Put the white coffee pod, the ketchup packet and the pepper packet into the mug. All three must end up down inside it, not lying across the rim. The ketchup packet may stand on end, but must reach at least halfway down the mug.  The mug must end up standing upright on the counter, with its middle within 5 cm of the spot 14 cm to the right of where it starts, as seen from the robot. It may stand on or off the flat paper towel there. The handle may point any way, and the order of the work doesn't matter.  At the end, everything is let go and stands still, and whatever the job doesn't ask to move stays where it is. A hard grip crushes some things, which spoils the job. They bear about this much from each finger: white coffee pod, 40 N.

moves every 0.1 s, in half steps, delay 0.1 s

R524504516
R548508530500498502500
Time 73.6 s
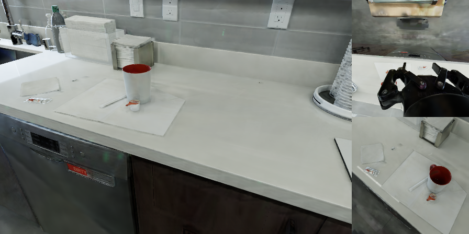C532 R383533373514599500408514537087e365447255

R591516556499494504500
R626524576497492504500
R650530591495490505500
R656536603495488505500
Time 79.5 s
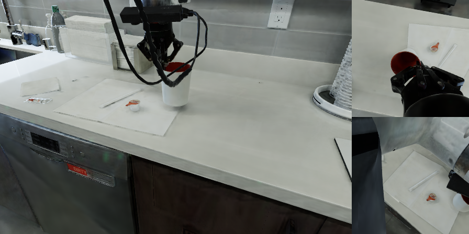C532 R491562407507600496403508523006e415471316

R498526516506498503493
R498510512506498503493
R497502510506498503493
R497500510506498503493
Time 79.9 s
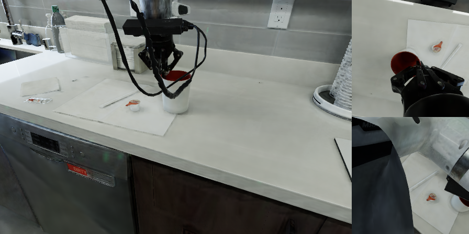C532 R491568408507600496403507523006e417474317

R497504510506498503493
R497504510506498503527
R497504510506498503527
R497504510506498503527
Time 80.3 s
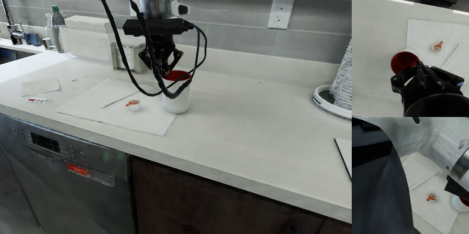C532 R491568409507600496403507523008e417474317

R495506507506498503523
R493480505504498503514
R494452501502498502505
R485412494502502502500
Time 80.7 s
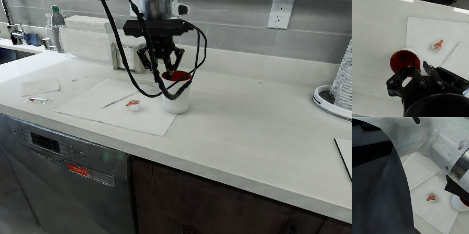C532 R491568410507600498403507522034e416473317

R470378487501506504500
R420410466501520508520
R374454449500532512520
R365534441498536512517
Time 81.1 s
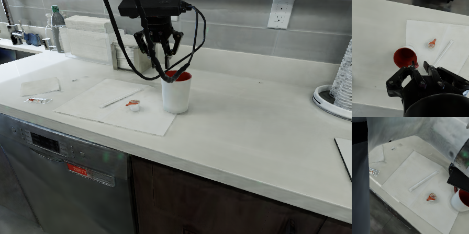C532 R488556410505600501404505526041e413469314

R373594440499536510508
R414612453499528506500
R449606462499522504500
R474562474500514502500
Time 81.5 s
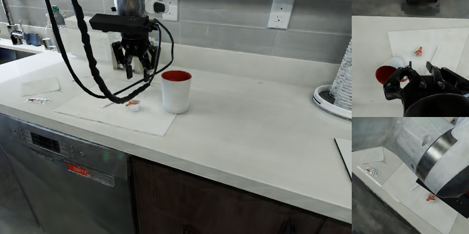C532 R472568405500600500408500539054e408463311

R488524486500510500500
R495498495502508500500
R498490500502508500500
R498488500502508500500
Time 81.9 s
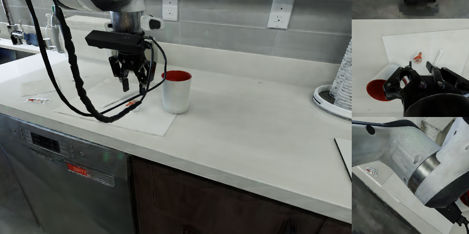C532 R470575402500600500409500541054e408463311

R498488498500506500500
R499490496
R499490496
R499494496
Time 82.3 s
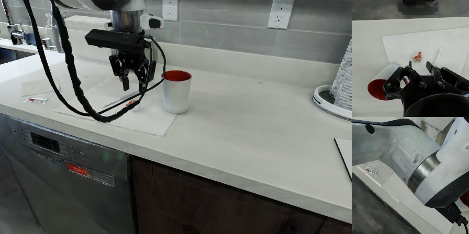C532 R470574403500600500410500543054e408463310

R497496495
R497500495
R495502495
R497502495
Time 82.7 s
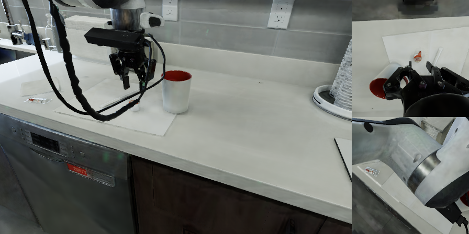C532 R470573403500600501410500543054e408463310

R496500497
hold
hold
hold
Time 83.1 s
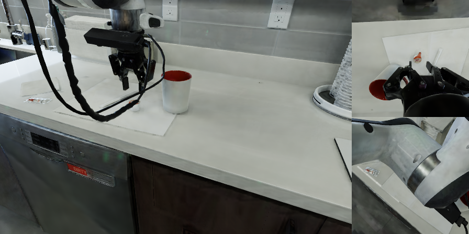C532 R470573402500600500410500543054e407463310

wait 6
R502522500
R500544500
R502562500
R505572507
R508568511
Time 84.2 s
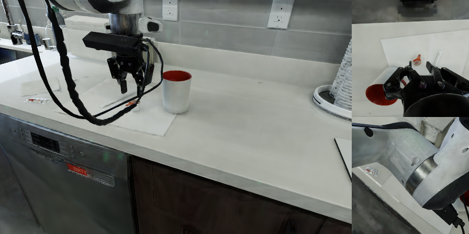C532 R468577401499600499410499543054e408463310

R510558514
R512542514
R512528514
R512520512503500496466
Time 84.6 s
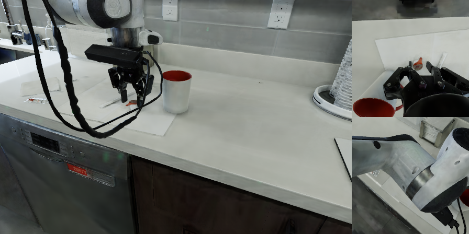C532 R468584401498600498410499543054e409465312

R512516512503500496466
R512514512503500496470
R512514512503500496479
R512514512503500496487
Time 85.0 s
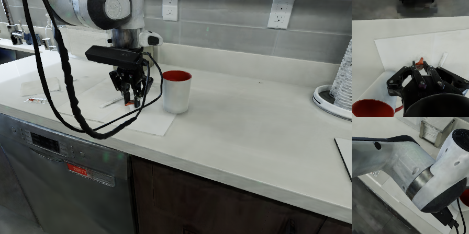C532 R468584401498600499410499543032e409465313

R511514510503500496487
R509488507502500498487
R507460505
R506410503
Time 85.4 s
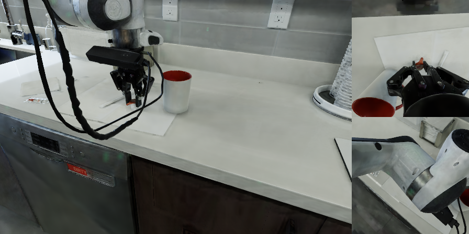C532 R469584402499600500410499543032e409465312

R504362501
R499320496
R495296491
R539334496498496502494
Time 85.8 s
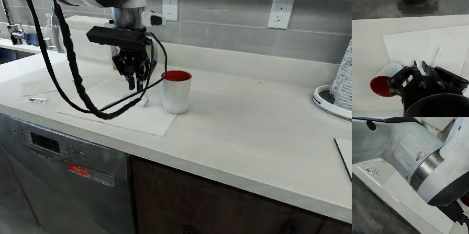C532 R471569404501600501410500544022e408463310

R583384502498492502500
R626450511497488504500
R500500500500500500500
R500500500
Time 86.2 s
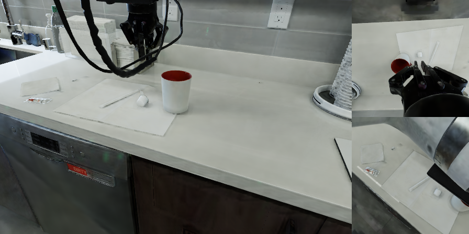C532 R482550404502600502410501544019e408461308

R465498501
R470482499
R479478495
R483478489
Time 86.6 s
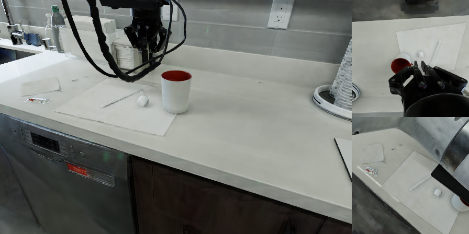C532 R481552405501600501410501544019e410463309

R485482490
R485482490
R485484490
R487488492
